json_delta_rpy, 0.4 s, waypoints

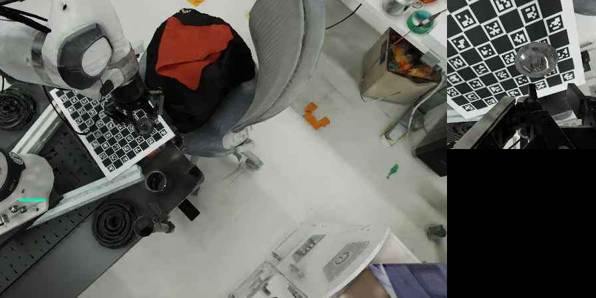R 90 316 259, 35 -15 -92, 42 91 1, 40. Camera 392 309 950, -18 16 -97, 66 75 0

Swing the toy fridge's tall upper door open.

{"arm": {"position": {"x": 165.3, "y": 27.6, "z": 32.0}, "rotation": {"roll": -0.5, "pitch": 0.5, "yaw": 3.5}}}
